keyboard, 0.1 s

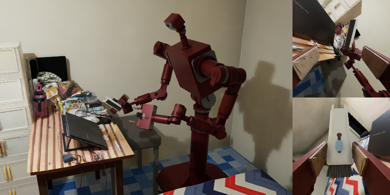R -186 655 1634, -8 -25 -97, -66 74 -13, 38. L -78 661 1509, -83 11 54, 21 -84 49, 74. Base. Camera 841, 0 34 94, 100 0 0

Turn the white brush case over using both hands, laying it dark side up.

R> d4 r5 s3 k2 e2 l3 x38 L> a6 f5 w7 i3 j4
